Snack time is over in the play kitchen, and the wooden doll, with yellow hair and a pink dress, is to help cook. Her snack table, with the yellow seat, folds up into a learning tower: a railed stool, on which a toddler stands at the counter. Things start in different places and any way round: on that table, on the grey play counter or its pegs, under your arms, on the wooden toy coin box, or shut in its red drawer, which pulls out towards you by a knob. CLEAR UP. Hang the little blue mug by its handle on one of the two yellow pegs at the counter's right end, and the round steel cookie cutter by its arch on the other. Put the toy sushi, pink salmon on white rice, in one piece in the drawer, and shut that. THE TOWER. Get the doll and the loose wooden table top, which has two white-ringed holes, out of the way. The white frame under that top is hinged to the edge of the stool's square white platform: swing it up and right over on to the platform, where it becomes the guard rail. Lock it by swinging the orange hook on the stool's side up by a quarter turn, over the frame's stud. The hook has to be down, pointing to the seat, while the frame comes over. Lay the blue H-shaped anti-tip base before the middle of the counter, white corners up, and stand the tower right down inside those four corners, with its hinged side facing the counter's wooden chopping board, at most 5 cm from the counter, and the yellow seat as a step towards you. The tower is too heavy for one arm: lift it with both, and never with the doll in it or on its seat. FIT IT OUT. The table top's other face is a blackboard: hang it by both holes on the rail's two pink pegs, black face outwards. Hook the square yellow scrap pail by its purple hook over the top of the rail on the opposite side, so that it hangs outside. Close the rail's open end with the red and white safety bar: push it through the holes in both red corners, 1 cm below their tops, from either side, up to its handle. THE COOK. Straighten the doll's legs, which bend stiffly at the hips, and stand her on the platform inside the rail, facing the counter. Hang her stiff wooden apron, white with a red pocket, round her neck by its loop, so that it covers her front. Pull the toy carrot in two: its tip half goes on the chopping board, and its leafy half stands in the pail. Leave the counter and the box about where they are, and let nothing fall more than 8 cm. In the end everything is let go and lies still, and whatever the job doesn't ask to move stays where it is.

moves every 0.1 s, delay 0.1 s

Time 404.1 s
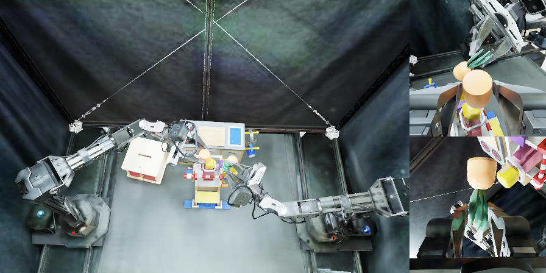C564 R518729339431520570462572442024 L503727344589535472531498595035

R502498507489506510490 L506508549502490504490
R502498507489506510490 L506507549502490504490
R503498508489507511490 L505506549502490503490
R503498507489507511490 L505506548502490503490
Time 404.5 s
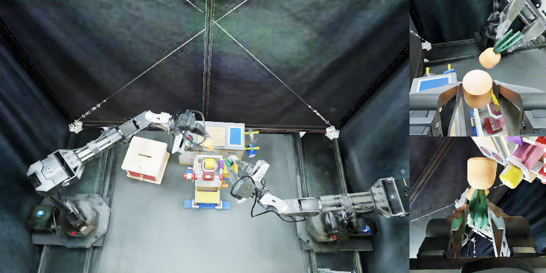C564 R520729342434521572449559437024 L506734358589542480523499597035

R504497508489507511490 L504508548502489503490
R504497508489507512490 L505511547502490503490
R503497507490506511490 L504509542502491502490
R503497508490507512490 L501513530501494500490
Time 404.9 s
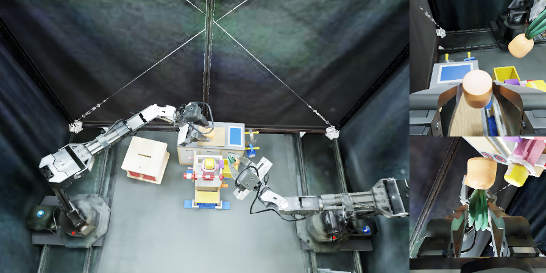C564 R522729345438523575437543435024 L508741371587548488514499599035

R504497509488509514490 L500515520502496498490
R502498507491507510490 L499509514501497498490
R503497506491506510490 L498504510500497499490
R504498507489508513490 L497496510500497498490
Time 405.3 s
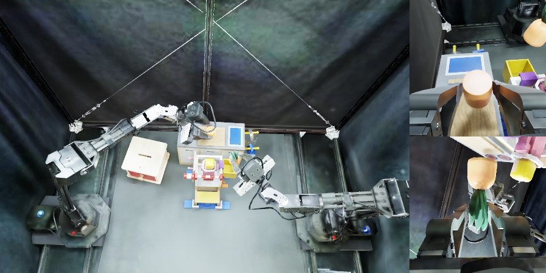C564 R524729347442524578428528437024 L509747375587549491511498599035

R505501509487510516490 L497495510501497498490
R505503510487510516490 L497495509501497498490
R502507507492506510490 L497494509501497498490
R500510504496503505490 L497493508
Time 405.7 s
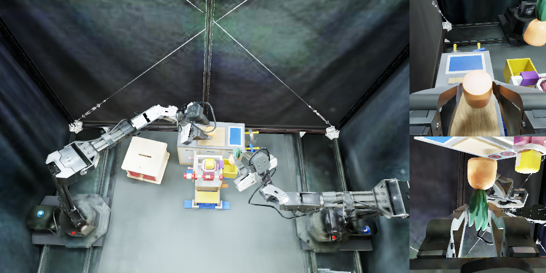C564 R527730350446526580418506443024 L509748375587549491511499599035

R498513501 L497491508
R497514500 L497492508
R497515500 L497492508
R497514500499500499490 L497492508
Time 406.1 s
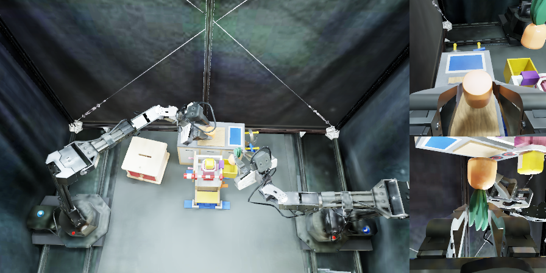C564 R527732351447526581416499445024 L509748375587549492510499599035

R496514500 L498491508
R497512500 L497492508
R498509500 L497491508
R498506500 L497492507
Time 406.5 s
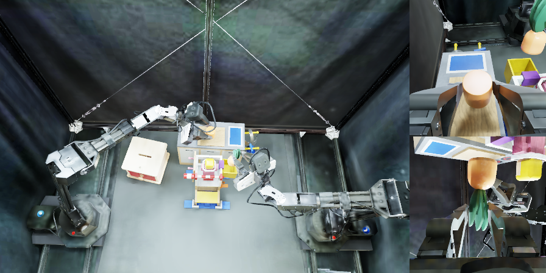C564 R527735351447526581416499445024 L508748375587549492510499599035

R497505500 L498492506
R497506500 L498492506
R497505500 L498492506
R498505500 L498491506
R498505500 L498492506
R498505500 L498493505
R498505500 L499492503
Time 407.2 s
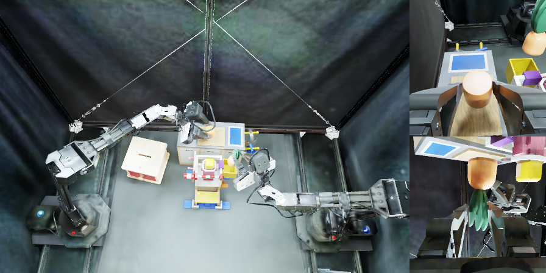C564 R527735351447526581416499445024 L508748376587549493509499600035

R498505500 L499493503
R498504500 L500494502
R498505500 L500493502
R498505500 L500493502
R498505500 L499493503
R498505500 L500493502
R498505500 L500494502
R498505500 L500494502
R497505500 L500494502
R498505500 L499492503
R498504500 L500494502
R499504500 L500494501
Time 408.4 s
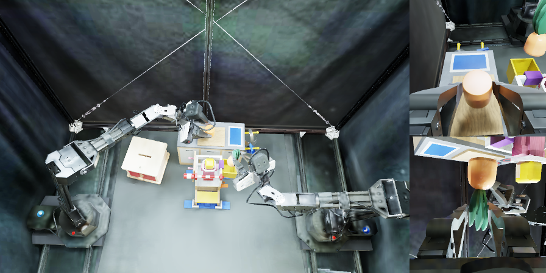C564 R526735351447527581416499445023 L508748377587548493509499600035

R499504500 L501494500
R499503500 L501494500
R498502499 L500494500
R499503500 L500494501
R499503500 L500494501
R499503500 L500493500
R499503500 L500495500
R499503500 L500493500
R499502500 L500494500
R499502500 L500494500
L500496501
L500495500
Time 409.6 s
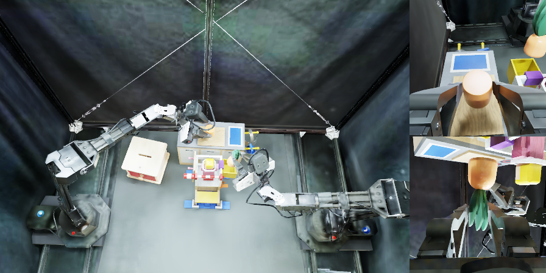C564 R526736351447527581416500445023 L508748377587548493508499600035

L500496500
L500496500
L500496500
L500497500
L500497500
L500498500
L500497500
hold
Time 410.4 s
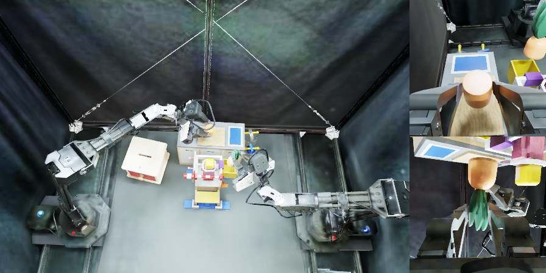C564 R526736351447527581416500445023 L508747377588548494508498600035

hold
hold
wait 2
R499508500 L500504500
R499514501 L500509500
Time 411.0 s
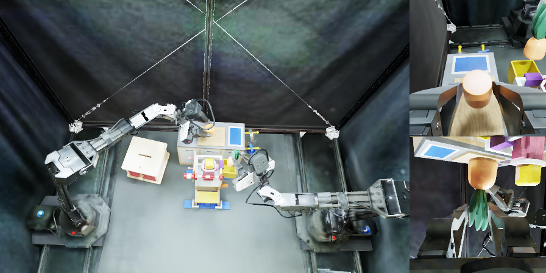C564 R526736351447527581416500445023 L508746377588548494508498600035

R499520500 L500512500
R499522500 L499517499
R498521500 L499518499
R498522500 L499522499
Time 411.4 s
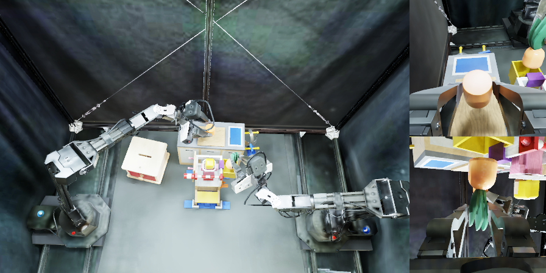C564 R526743351447527581416499445023 L508747378589546494509496600035

R499514500 L500519498498500502490
R500512500 L499520499497500502490
R500512500 L500521498497500503490
R500513500 L499523500497500503490
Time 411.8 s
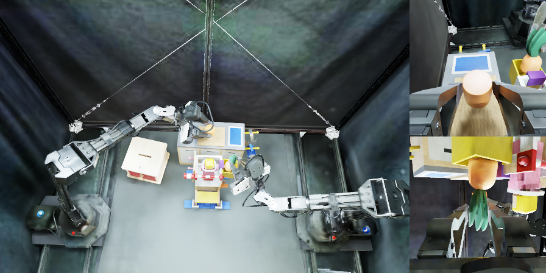C564 R525748351447527580416499445023 L508748377589545494509495600035

R500508500 L499522500497500503490
R500507501 L499522499497500503490
R501507501 L499522499497500503490
R501509501 L500522498497500503490
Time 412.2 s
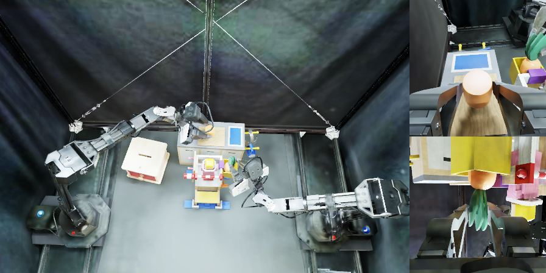C564 R525751351447527580417499445023 L508749378589546494509495600035

R501509501 L500523499497500503490
R501508501 L500522499498500502490
R501506501 L499521499498500502490
R502502501 L499519499497500503490
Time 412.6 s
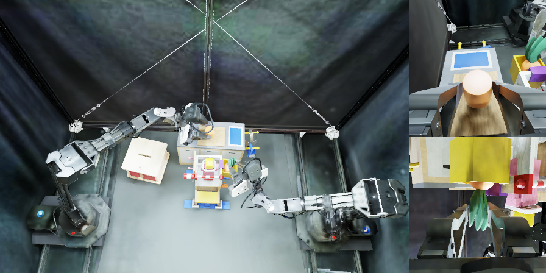C564 R524754351447527580417499445023 L508751378589545494509495599035

R502500501 L500518498497500503490
R502500501 L499518499497500503490
R502500501 L499516499497500503490
L499517498497500503490
R502500501 L500516498497500503490
R502500501 L499516499497500503490
L499516499497500503490
L499516499497500503490
L500516499497500503490
L500515499497500502490
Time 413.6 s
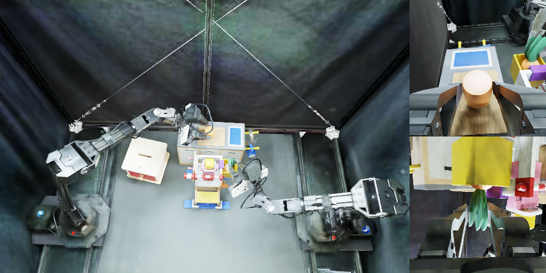C564 R525755351447527580416500445023 L508752378589546494509495599035

L500516500497500502490
L500515498497500502490
L499516499497500503490
L499516499497500503490
L499515499497500503490
L499515499497500503490
L500515498497500502490
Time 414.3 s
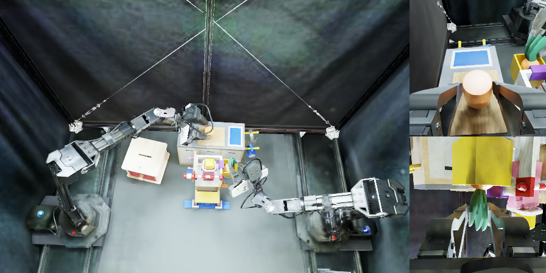C564 R525755351447527581416500445023 L508752378589546494509495599035

L500515500498500502490
L500515498497500502490
L499516499497500503490
L500516499498500503490
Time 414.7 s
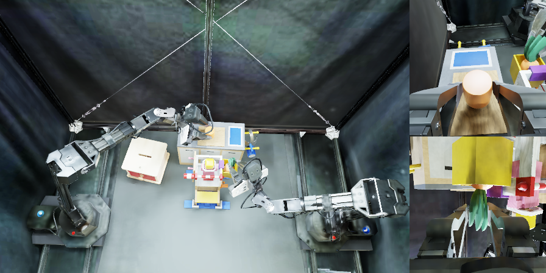C564 R525755351447527581416500445023 L508752378589545494509496600035

L499516499498500503490
L499516499497500503490
L500515499497500503490
R499500500500499500525 L500514498497500502490
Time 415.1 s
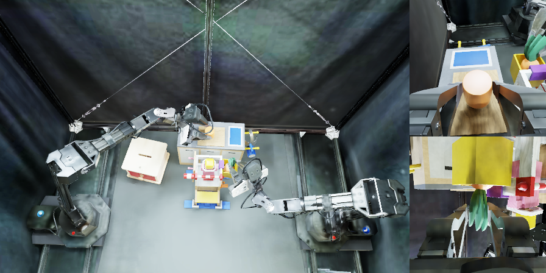C564 R525755351447527581416500445023 L508752378589546494509495599035

R500500500500499500525 L500515498497500502490
R500500500500499500520 L500514499497500502490
L500515498498500503490
L499516499498500503490
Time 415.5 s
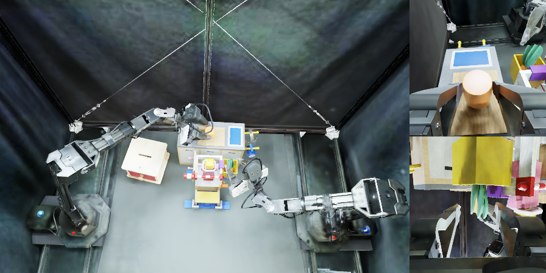C564 R525755351447527580417500445046 L508752378589546494509496600035

L500516499498500503490
L500514499497500502490
L500518499497500502490
L500520499497500502490
L499522499498500503490
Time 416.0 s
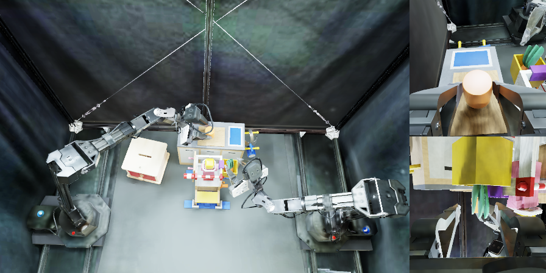C564 R525755351446527580417500444046 L508752378589545494509495600035

L499524499497500503490
L499525499497499503490
L499523498497500503490
L499521499497500503490
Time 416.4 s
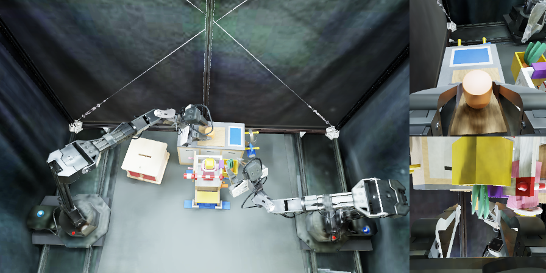C564 R525755351446527580417499444046 L508754378589545494509495600035

L500519497497500503490
L499518497497500503490
L499517498497500503490
L499516498498500503490
L499517498497500503490
L499517498497500503490
L499517498497500503490
L499517497497500503490
L499517497497500503490
L499517497497500503490
L499517497497500503490
L499516497497500502490
L500516497497501502490
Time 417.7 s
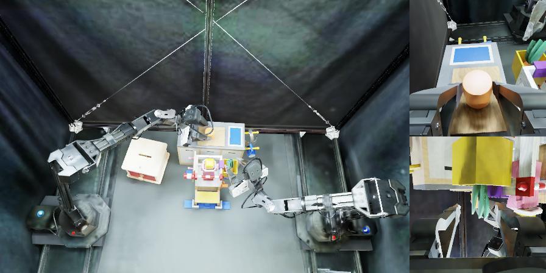C564 R525755351446527580417499444046 L508755378589546495508495600035

L499517497497500503490
L499517497497500503490
L499516498498500503490
L500516497498501503490
L499515498498500503519
L499516498497500503519
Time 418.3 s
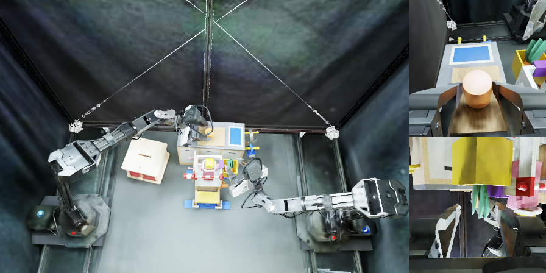C564 R525755351446527580417499444046 L508755378589546495508495600036

L499515497497500502516
L499516498497500502500
L499516498497500503500
L499516497497500503500
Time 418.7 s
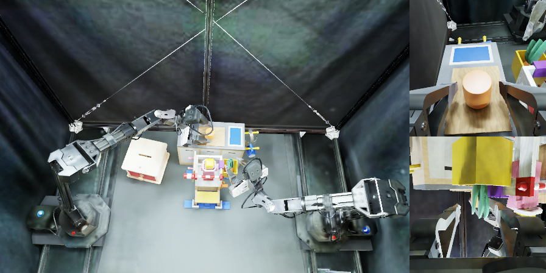C564 R525755351446527580417499444046 L508755378589545495508496600053

L500516497498500503500
R507499489 L489506499497500503500
R514498479 L480495499497500503500
R519494469 L470487499498500502500
R521491466 L466483498
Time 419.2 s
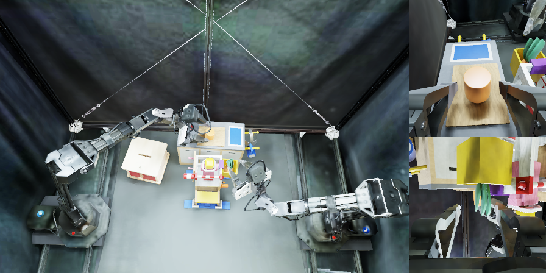C564 R528754348447527581416499445046 L505753378588546494509496600053

R523487470 L464488493
R524484473 L462493490498500502500
R525483476 L460495488498500502500
R516489484 L474501490498501502500
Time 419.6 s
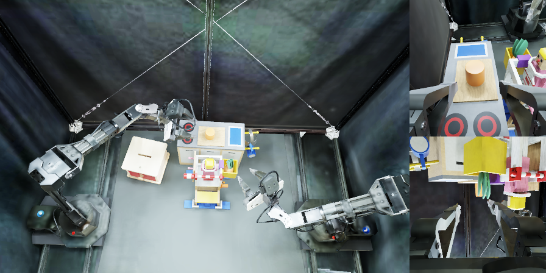C564 R537749338447526580417499445046 L492745377589546495508496600053

R515489484500500499518 L474504489497501502513
R519487482500500499518 L469504487497501503513
R522483477500499499510 L462501486498500503507
R514489483 L473504492
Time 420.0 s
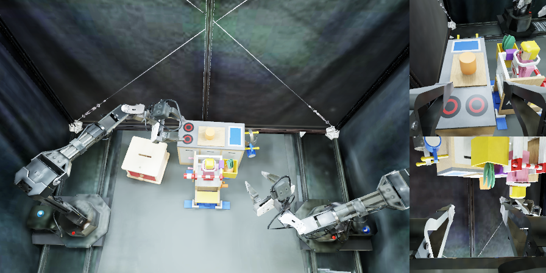C564 R544743333447527581416498446063 L482741374589546494508496600064

R506495491 L474505490
R500499496 L469505488497501502500
R498500497 L465502488497501502500
R497500497 L474505492497500502500
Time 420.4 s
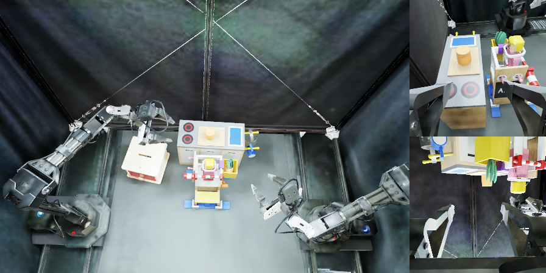C564 R547741330447527580416498446064 L473738371589546495508495600064

R496500496 L479507492497501502500
R497500496 L481508492497501502500
R496500496 L482509493497501502500
R496499496 L484510495497500502500
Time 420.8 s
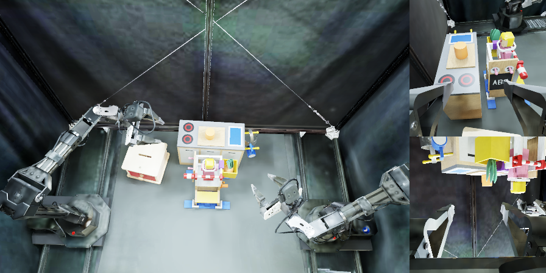C564 R547741330447527580416498446064 L464735369589546495508495600064

R496500497 L488510496496500502500
R496499497 L490511496496500502500
R496500496 L492512496496501502500
R497500496 L492511497496501502500
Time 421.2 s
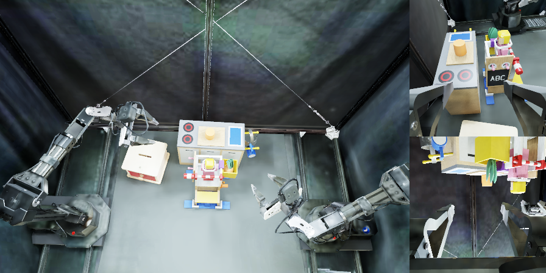C564 R547741330447527580416498446064 L459734367589546495508494600064

R496499496 L492511498496500502500
R496499496 L492511498496500502500
R496500496 L495511498496500501500
R496500496 L498513499496500501500
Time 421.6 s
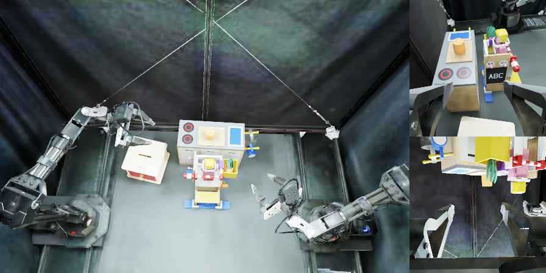C564 R547741330447527581416498446064 L456733367588546495508494599064

R496499496 L500513500496500501500
R496499497 L501512500496501502500
R496499497 L501512500496501502500
R496500497 L501512500496500501500
